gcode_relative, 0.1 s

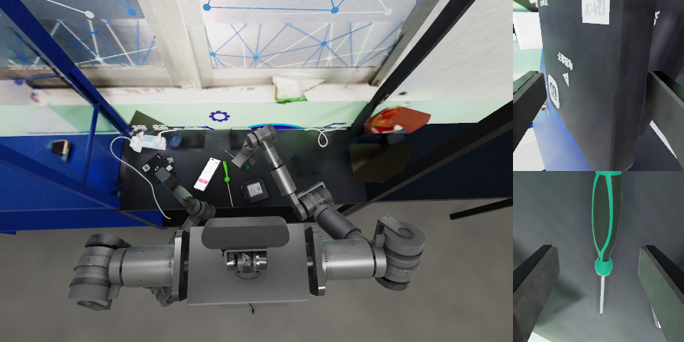R 468 26 65, 15 15 -98, -76 65 -2, 41. L 388 381 106, 61 58 -54, -39 -37 -84, 51. Camera -10 -11 1280, 33 -2 -95, -3 -100 1

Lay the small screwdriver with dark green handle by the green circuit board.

T1 G91 G1 X-0.5 Y0.8 Z-4.8 A0.0 B0.5 C-0.4 S40.1
T2 G91 G1 X0.0 Y0.0 Z0.0 A0.0 B0.0 C0.0 S50.0
